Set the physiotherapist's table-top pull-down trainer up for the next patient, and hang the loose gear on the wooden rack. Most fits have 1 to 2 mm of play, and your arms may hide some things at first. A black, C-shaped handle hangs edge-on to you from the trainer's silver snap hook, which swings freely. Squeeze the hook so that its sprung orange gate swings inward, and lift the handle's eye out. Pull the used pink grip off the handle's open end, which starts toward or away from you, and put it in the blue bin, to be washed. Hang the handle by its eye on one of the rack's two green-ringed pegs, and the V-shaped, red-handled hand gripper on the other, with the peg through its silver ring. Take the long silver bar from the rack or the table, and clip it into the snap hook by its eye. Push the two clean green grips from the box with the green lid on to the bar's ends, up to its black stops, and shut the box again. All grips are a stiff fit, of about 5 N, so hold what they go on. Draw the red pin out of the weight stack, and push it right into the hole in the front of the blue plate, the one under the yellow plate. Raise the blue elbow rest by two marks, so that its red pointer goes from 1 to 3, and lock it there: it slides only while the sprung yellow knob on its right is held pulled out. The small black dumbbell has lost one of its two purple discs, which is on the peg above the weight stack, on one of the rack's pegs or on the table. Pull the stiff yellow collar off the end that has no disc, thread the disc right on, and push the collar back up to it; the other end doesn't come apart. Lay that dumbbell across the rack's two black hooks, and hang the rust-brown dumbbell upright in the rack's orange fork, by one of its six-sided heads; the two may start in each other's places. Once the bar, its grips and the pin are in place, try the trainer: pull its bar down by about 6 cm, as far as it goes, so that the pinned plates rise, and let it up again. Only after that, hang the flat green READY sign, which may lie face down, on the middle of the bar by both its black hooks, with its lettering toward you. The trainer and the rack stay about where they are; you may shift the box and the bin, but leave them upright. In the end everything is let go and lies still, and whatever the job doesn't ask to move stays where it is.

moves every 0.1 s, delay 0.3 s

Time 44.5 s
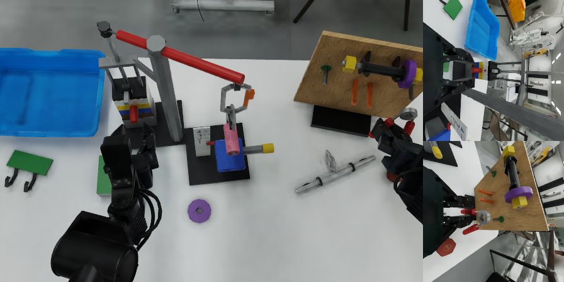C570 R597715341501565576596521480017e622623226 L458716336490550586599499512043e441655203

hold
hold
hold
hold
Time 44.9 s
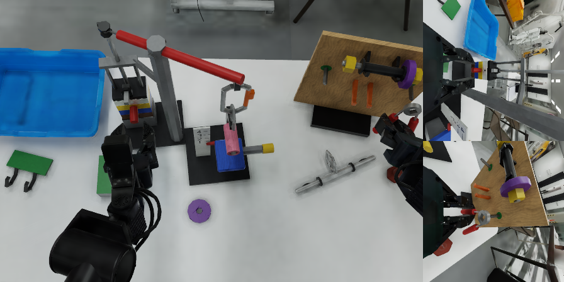C570 R598716342503566575595521478017e620624227 L459716337491549586599499511043e439655204

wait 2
R500501508 L498504507500500500494
R501503516 L497508513500500500494
R502502524 L497511520500500500495
R504502527501499500490 L497512524e492498531
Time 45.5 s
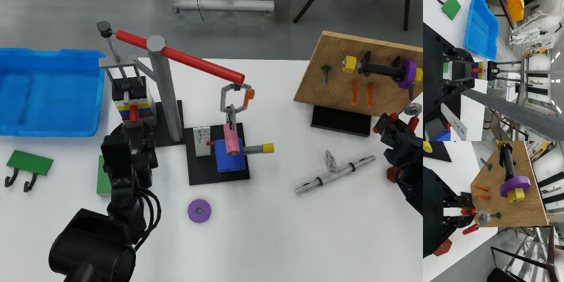C570 R599716342503566575595521478017e620624228 L458716337490550586599499511043e438655205

R503503521 L497508520e488497528
R502505513 L497504516
R499505505 L499502509500500500469
R499502501 L501501503500500500469
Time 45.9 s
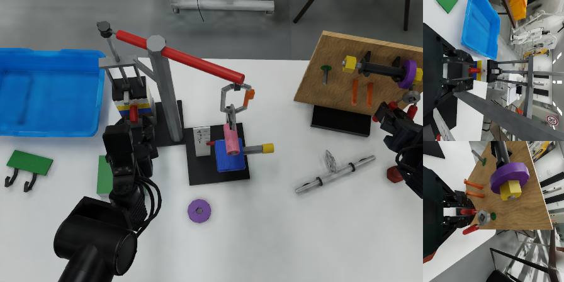C570 R601718352502566575595521478017e616626233 L457721345490550586599499512038e438655213

L502500501500500500477e493498504
L501500500500500500490e492498504
L500500500500501501490
L500500500500501500490
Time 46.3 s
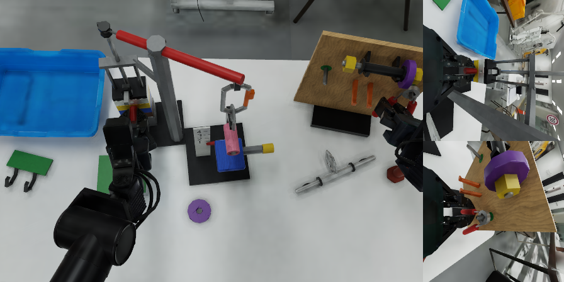C570 R600719353502566575595521478017e614627235 L457722347490550586599499512018e437654217

hold
hold
hold
hold
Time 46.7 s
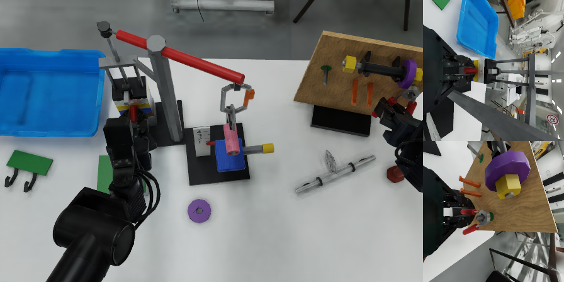C570 R600719353502566575595521478017e614627235 L457722347490550586599500511018e435654218

hold
hold
hold
R500500500500500500514 L502500492
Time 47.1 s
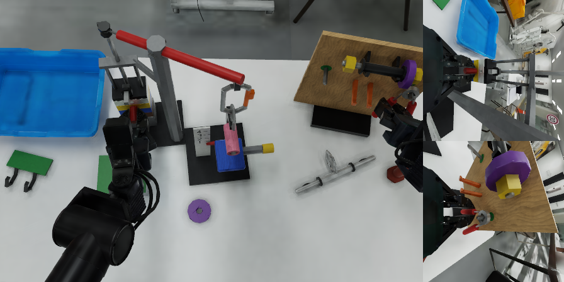C570 R600719353502566575595521479017e614627235 L457722347491550586599499511018e435654217

R500500500500500500510 L503500483
R500500500500500500508 L505502471
L505502464
R500495494500500500510 L505502469e487497479
R500490488500500500510 L504502477e488497487
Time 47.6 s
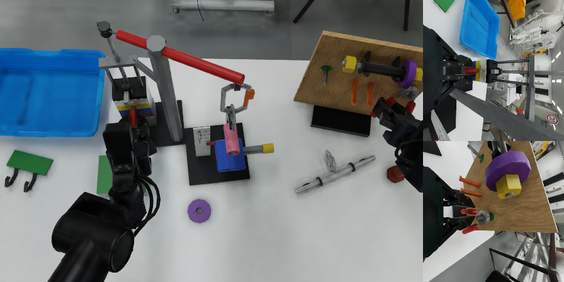C570 R600719353502566575595521479025e614627235 L457722343490550586599499511018e434654215

R502487478500502499508 L502507489
R502484471500503498500 L501514496
R499499462501509496514 L500517499
R499513457502515493514 L501514501
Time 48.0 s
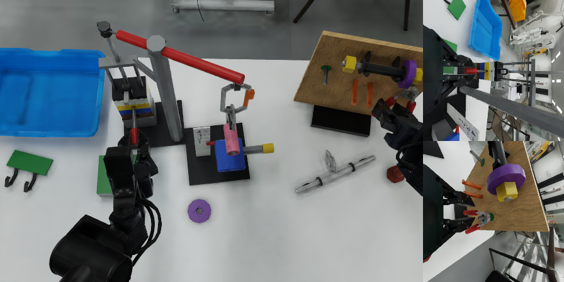C570 R600716350503565576595521478034e617626232 L458722333491550586599499511018e430653208

R489534447501516492510 L501507501
R486544444501517492500 L501502500e495499506
R496550447501517493500 Le493498506
R507551453501517493500e452541481
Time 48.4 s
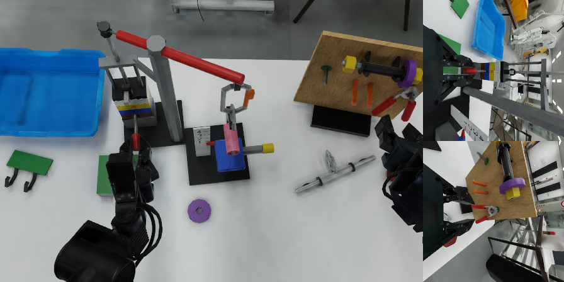C570 R602715337522561576592513463047e618627224 L458728332491550586599500511018e432654209

R519541466501515493500e458531487
R523532475500513495500
R521517487501508496500
R513510493501505498500
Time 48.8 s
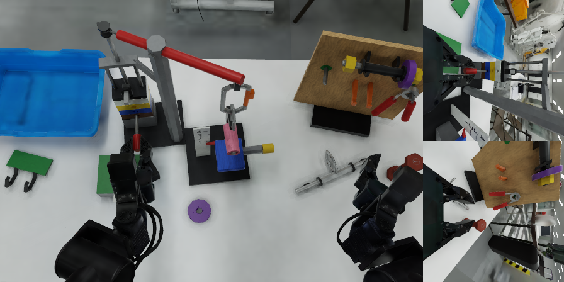C570 R603734317548554569581503441048e603642218 L459728332491550586599499511018e430653210

R506505497
R502502499 Le496499504
Le496499504
hold
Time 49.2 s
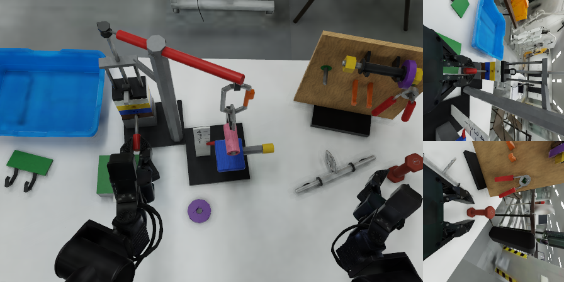C570 R609738313556551565576500435048e595647217 L459728332491550586599499511018e430653210

hold
hold
hold
R505505506500499500494
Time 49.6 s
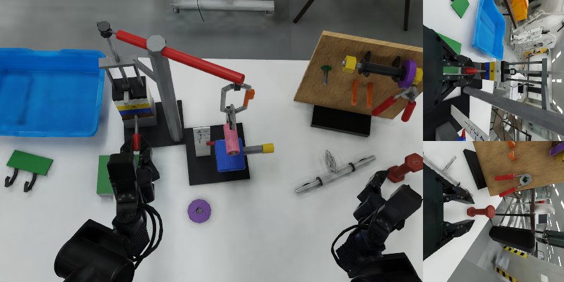C570 R610738313556551565576500435048e594647218 L459728332491550586599499511018e430653211

R509509512500498500494
R514511516500499499495 L499500502
R515512519501499499500 L499500504
R512510516 L499499508
R509506511 L500500510
R504503506500500500467 L500500509
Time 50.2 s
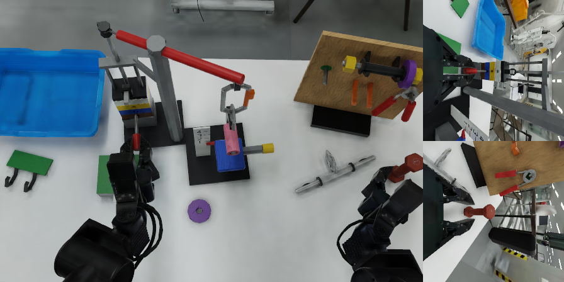C570 R614743318554551567578501437043e590648222 L458728333490550586599500511018e430653212

R501501503500500500467 L499500507
R500501500499500500475 L499500504
R499501500499500500487 Le497499505
R499501500500500500488
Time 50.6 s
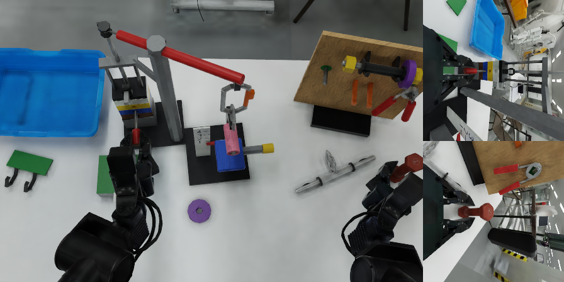C570 R617745321554550567578501437029e586649226 L458728336491550586599500511018e430653214

R499501500500499500488
hold
hold
hold
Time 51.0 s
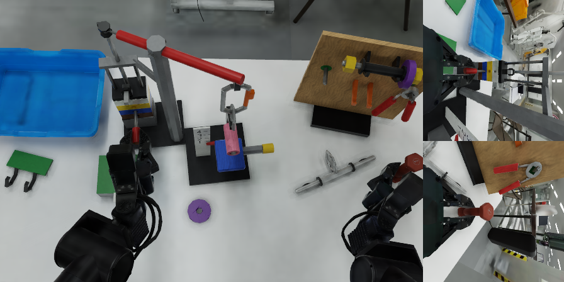C570 R617745321555550567577500436023e586649226 L458728337491550586599499511018e430653215

hold
R499493500 L499500506
R499486500 L498500512
R500472501 L498499520
R500464502 L497499525
R489469508501494499490 L497499521
R477479513501489499490 L498499515
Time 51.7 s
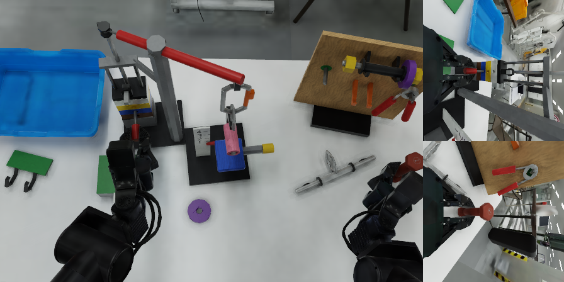C570 R616740321555551566577500436023e592647223 L457728341491550586599500511018e431653218

R462485519500484500490 L500499510
R453484526500481500490 L500499507
R451481530501480500490 L500499504
R451481529502481500490e504495508 L500499503e496498507
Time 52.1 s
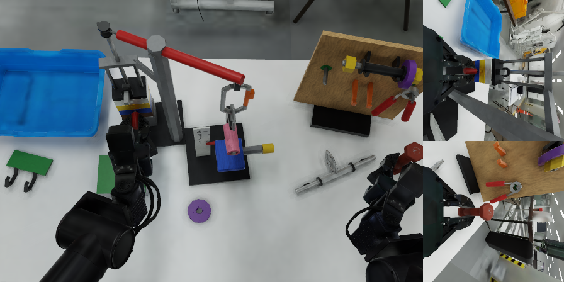C570 R609732324547551572583500445023e601643221 L457728347491550586599500511018e432653223

R461483525502484500490e502497506 L500499503e495497507
R468486521501488500490 L500498503
R481488515501492500490 L500498503
R487489511502495500490 L500498503
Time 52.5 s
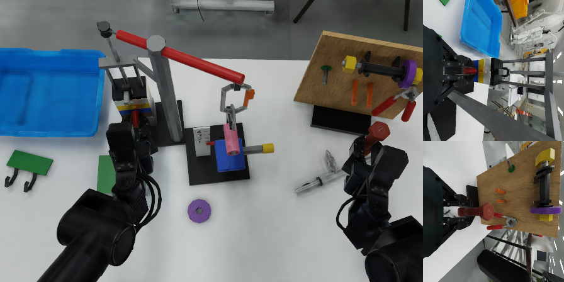C570 R589727334525552582595500470023e604640224 L457728347490550586599499512018e432652224

R496494506 L500499503
R498495504 L500499503
R499496503 L500498503
R499496503 L500498503
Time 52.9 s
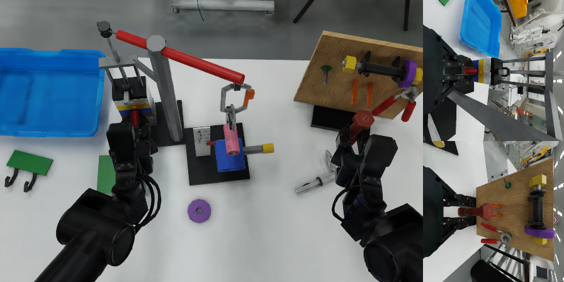C570 R582725339517552584598500480023e604640226 L457728347490550586599500511018e432652225

R499496503 L500498503
R499496503 L500498503
R500497502 L500498503
R500498501 L500498503
L500498503
L500498503
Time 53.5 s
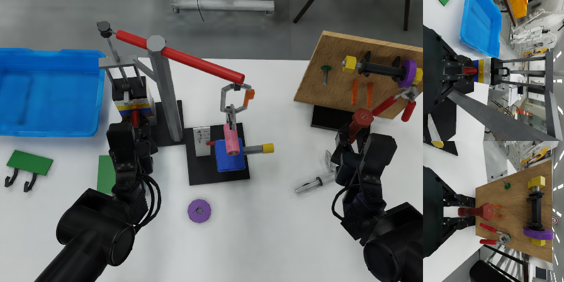C570 R582724340517551584598500481023e604640226 L457728347490550586599500511018e432652225

L500498503
L500498503
L500498503
R501499508 L500498503
R503499516 L500498503
R504499526 L500498503
R505498532 L500498503
R505497534 L500498503
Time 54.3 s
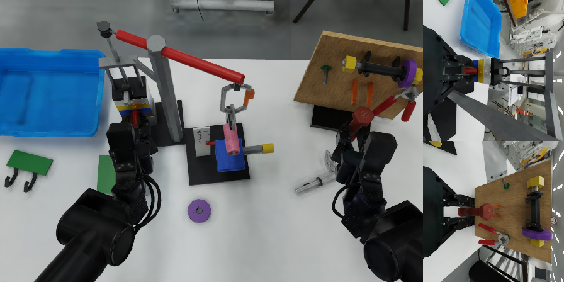C570 R582724342516551584598500481023e603640228 L457728347490550586599500511018e432652225

R506498533 L500498503
R504502521 L500498503
R501505510 L500498503
R499506502 L500498503
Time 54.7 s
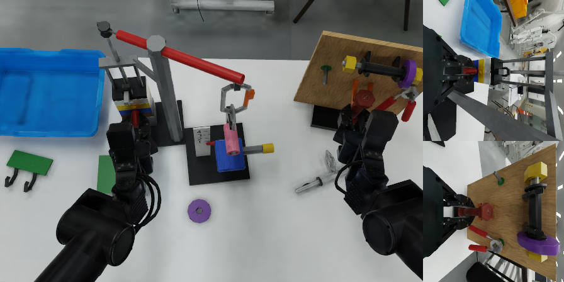C570 R584724354516551584598500481023e599640234 L457728347490550586599500511018e432652225

R500502501 L500498503
R500500500 L500498503
L500498503
L500498503
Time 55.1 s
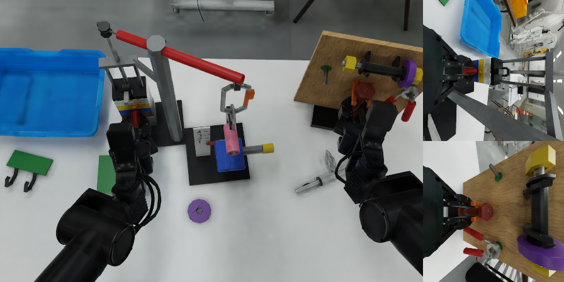C570 R585725357517551584598500481023e596641237 L457728347490550586599500511018e432652225

L500498503
L500498503
L500498503
L500498503
L500498503
L500498503
L500498503
L500498503
R500500500501500500514 L500498503501500500514
R500500500501500500510 L500498503501500500510
R498502500500500500507 L500499502500500500508
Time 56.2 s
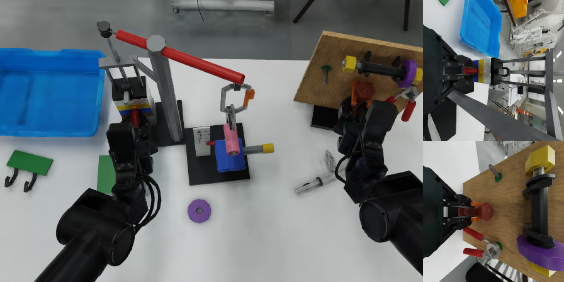C570 R585725357517551584598500481023e596641237 L457728347490550586599500511018e432652225

R497504498
R498502499
hold
hold
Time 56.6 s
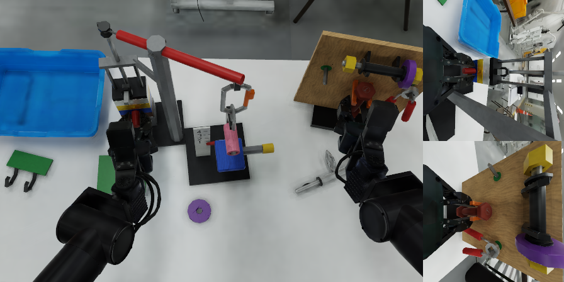C570 R585725357517550585598500480031e595641237 L457728348491550586599500511027e432652226

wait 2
R499496493500500500513 L501496493500500500510
R498492486500500500513 L502492486500500500510
R497488474499500501510 L507489473500500500508
R495486466 L512486464
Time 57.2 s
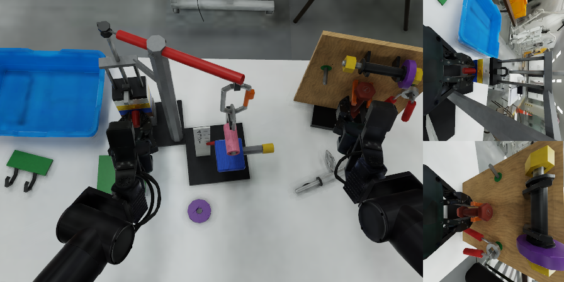C570 R584724357517550585598501480034e597640236 L457727348490549587599499511029e430652224

R488492471499500510500 L531489461499501500540
R482501478498501519500 L544492462499501500540
R475504480496504529500 L555493462499501499539
R468504478494506536500 L557493462499501499521
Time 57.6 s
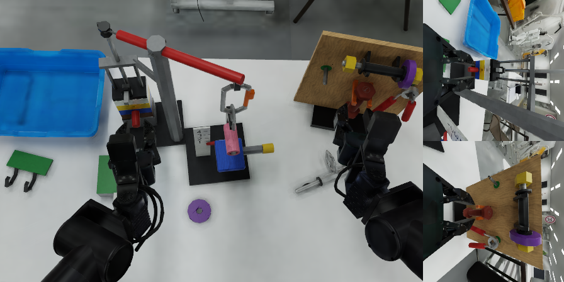C570 R580719347513551585598507480044e604639229 L461720337489548587599500513045e428652216

R463505476490508539500 L559494462499501499509
R461505474488508541500 L559494463
R460503475486509541500e496507478 L561498467
R461505474482509539500e492509480 L563501471
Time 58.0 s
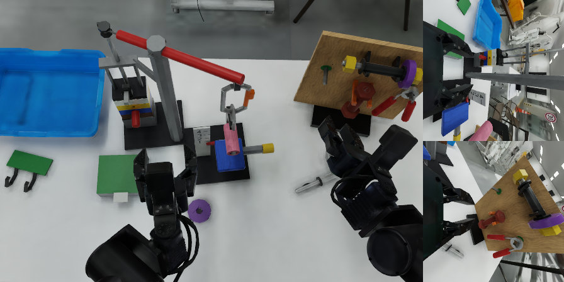C570 R568721340495559581585545473044e606639222 L479717324489548587599500513082e432654209

R464503478482509535500 L556505480
R468502482482509530500 L549506488e529501514
R474502485485507523500 L533505496e517500518
R480502488487506518500 L523501501
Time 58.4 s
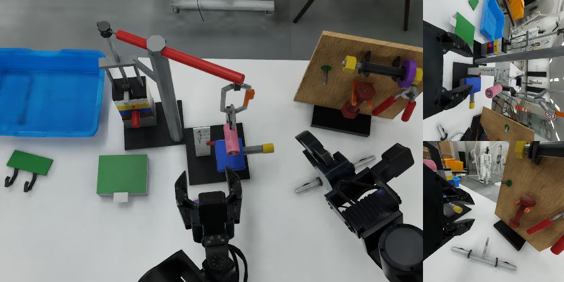C570 R551723330468564570543576450044e604642215 L501716312489549587599500512084e444656206

R488502492491504512500 L510500501
R493501496495502507500 L504500499
R498501499497501503500 Le495500509
Le494500509
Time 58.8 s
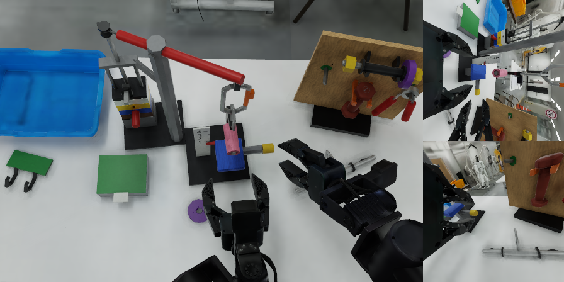C570 R539724324452564560511572432044e601644214 L513718309490550586599499512084e452656211

R501498502 L501499502
R501498501
R501499501
hold
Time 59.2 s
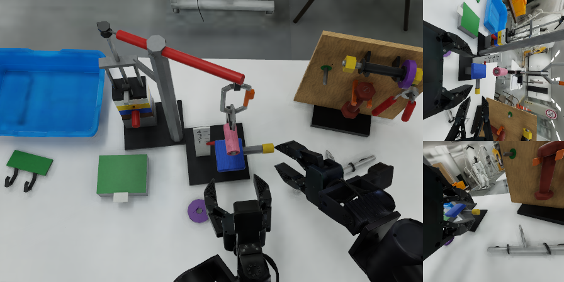C570 R539724323450564558509571430044e600644214 L514718310490549587599499512084e452656212

hold
hold
hold
hold
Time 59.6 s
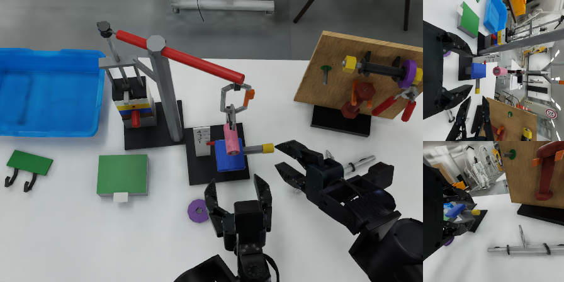C570 R539724323450564559508571430044e600644214 L514718309490549586599499512084e452656212

hold
R496505505 L498505508
R492511509 L497509515
R486514513 L496511523
R484517515 L497512527e508497526
R486513513 L497510523e506496525
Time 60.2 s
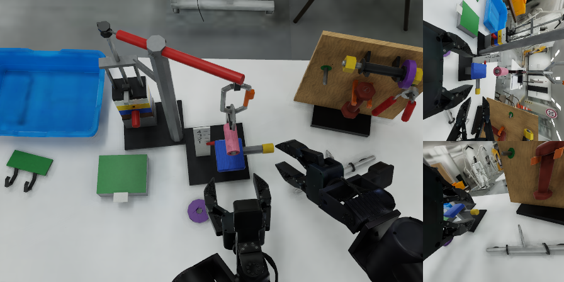C570 R539726324451564559508570430044e599645215 L513720311490550586599500511084e452656214

R488508510 L500504519
R493503506500500500465 L502501509500501500465
R496501502500500500465 L502500503500500500465
R498501500500500500474 L501499501500500500471
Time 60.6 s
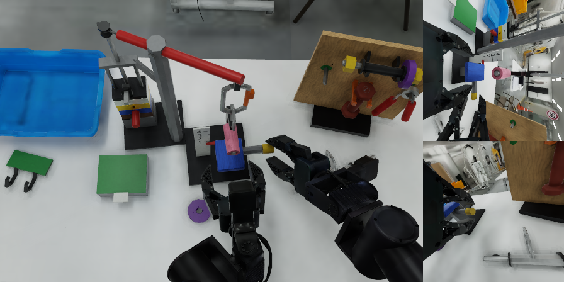C570 R534732330451564559508571430044e593647221 L512725320490549586599500512084e455655221

R499500501501500500488 L500500501500500500487e497499506
R499500501501500500488 L500499501500500500487e497499505
R499500501500500500488 L500499501500500500487
R499500500
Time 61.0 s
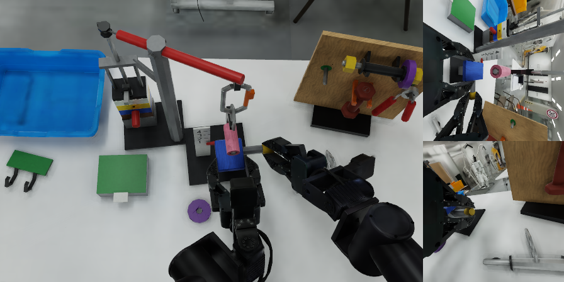C570 R533732330450564559508570430022e592647223 L512725321490550586599500512062e456654223

R499500501
R499500501
R499500501
R499500501
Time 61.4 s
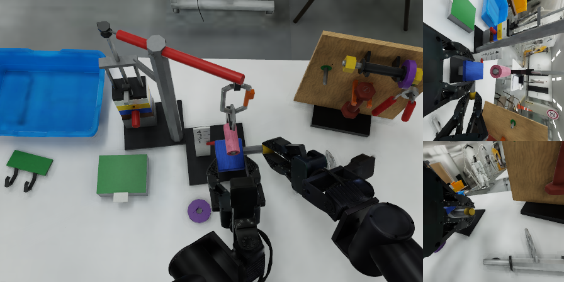C570 R533732330450564559508571430022e592647223 L512725321490550586599500512062e455654224

R499500501
R499500501
R499500501
R499500501
R502500501
R506500502
R509500502
R512500502
R509500502 L500493500e492499508
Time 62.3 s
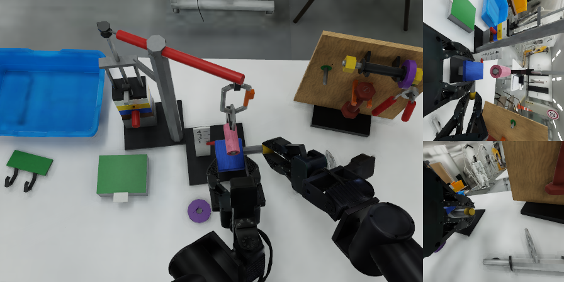C570 R533732330450564558508571430022e592647223 L512725321490550586599500512062e455654224

R505500502 L500487500e487499510
R503500501 L500479501
R503500501 L500474500
R503500501 L500478500
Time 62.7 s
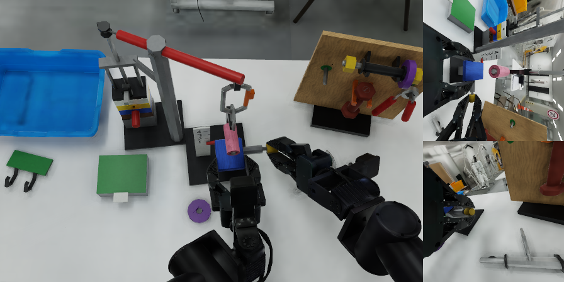C570 R536732330450564558508570430022e593647223 L512723321490550586599500512062e454654225

R503500501 L500484500
R499500501 L500492500
R495500500 L500497500
R492500499 Le497498507
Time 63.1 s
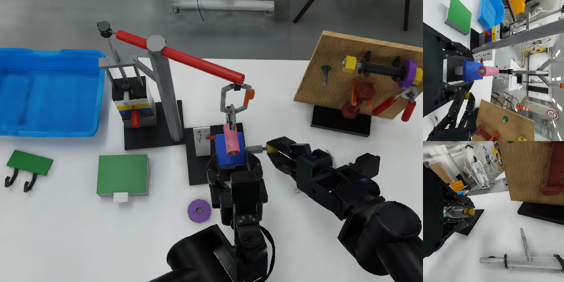C570 R536732330450564558508570430022e593647223 L512715321490550586599500512062e448654227

R491500499 Le497498508
R494500500
R497500500
hold
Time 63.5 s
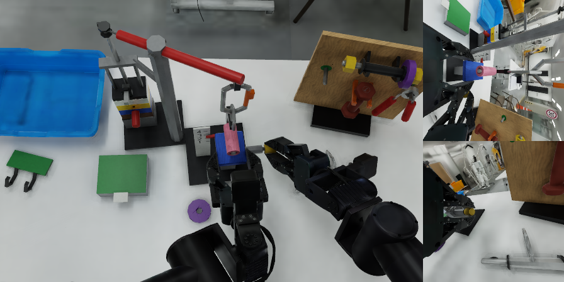C570 R534732330450564558508570429022e593647223 L512713321490550586599500512062e447653228

hold
R499500501501500500514
R499500501501500500510
R499500500500500500508
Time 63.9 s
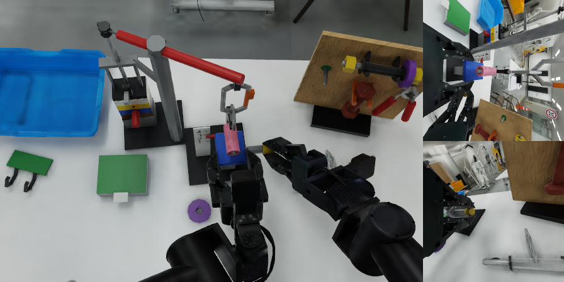C570 R533732330450564558508570429022e592647223 L512713321490550586599500512062e447653229

R498499499
R498499500
hold
hold
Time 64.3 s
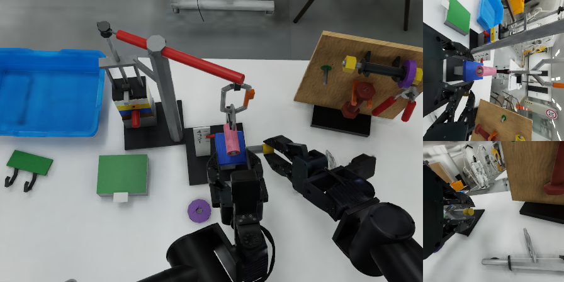C570 R534732330451564559508571430031e592647223 L512713321490550586599500512062e447653229

R503494495500500500518 L500500500500500500514
R508489490500500500518 L500500500500500500510
R514485484501497499513 L500501500500500500508
R515482482502495497505 L500502499
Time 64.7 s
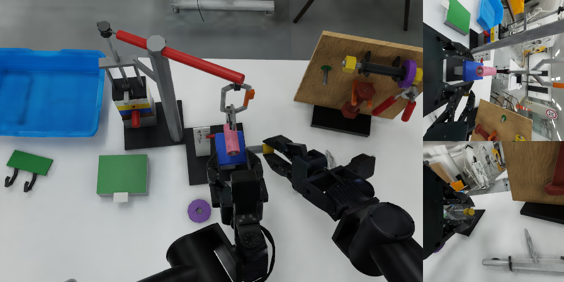C570 R533731330450564559508571430035e594647221 L512713321490550586599500512063e447653229

R508480489506486494522 L502497490499500500513
R498480495510477491521 L503492482499500500513
R495473502517468488516 L505484473500501500511
R492467505521462487506 L505478469
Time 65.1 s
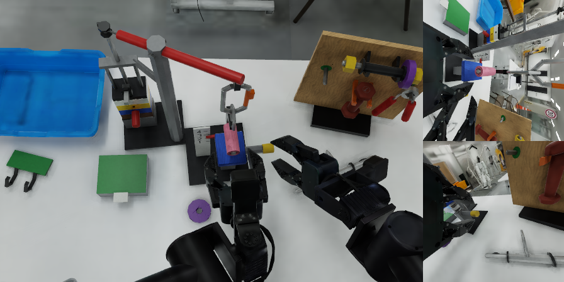C570 R536723324446563556518573434053e601643219 L512712321489549586599500512073e446653229

R494465507524461488500 L504462483502501500500
R493463509527461490500 L502449499503501500500
R493464507528461493500 L500436511505500500500
R491463507529462495500 L499430514506500500500e497499501
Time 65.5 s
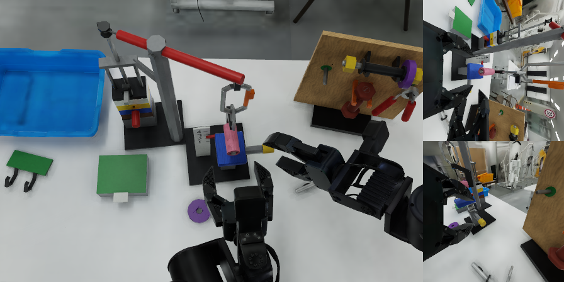C570 R532713323433560544552580469069e608636228 L513704312489549587599500512084e442653227

R491463507531464497500e500484525 L499428515507500500500e502501497
R489463505532464499500 L498431511505499499500
R488464503532466503500 L499437510505500499500
R487465502533466505500 L500441511505500499500e513501501
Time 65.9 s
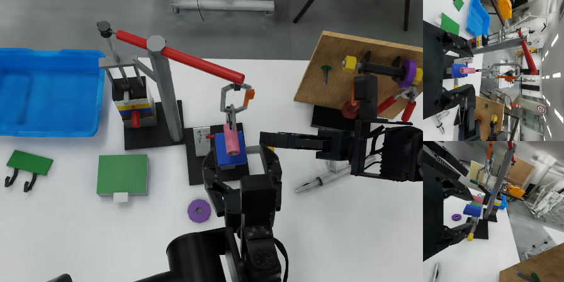C570 R528697325417552522556570545069e611626243 L513675316489542590599501511084e439652230

R489470502532470506500 L500460508503500500500e517504492
R489471503530473507500 L500477503501500498500
R491478502524480507500 L499491501
R492483503519485507500 L500497500e509504489
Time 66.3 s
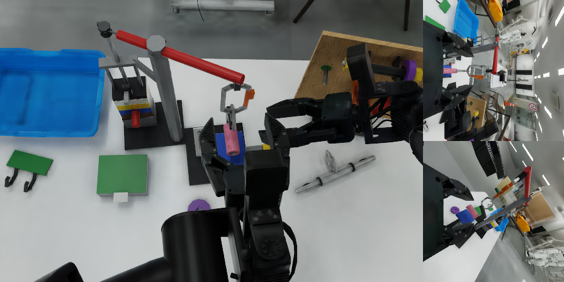C570 R523682326409541501518537591069e608624250 L513653320489536593599500511084e442652231

R495490501512490505500 Le511504485
R497493503508494503500 L501503497
R499496502504497501500 L500502499
R500498502
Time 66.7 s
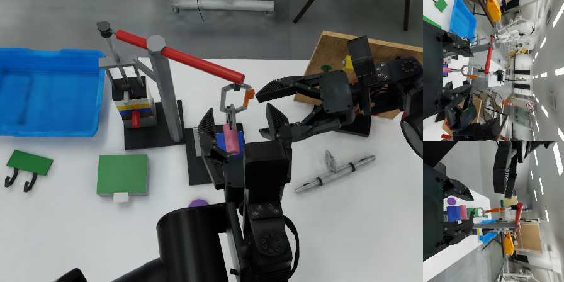C570 R520675326407535489492510599069e602625254 L512650320490535593599500511084e445653228

hold
hold
hold
hold
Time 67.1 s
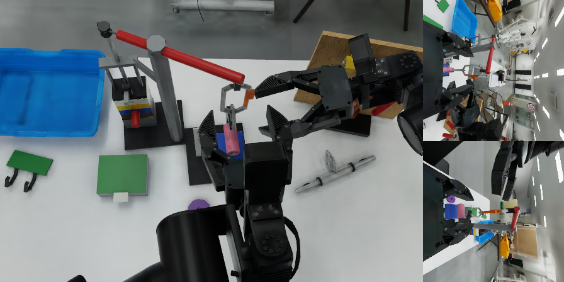C570 R519674326407534488489506599069e600625256 L512651320490536593599499511084e446654226

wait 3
L499502506500500500487
L498504513500499500487
L496506518500499500490
L497506521e504499503
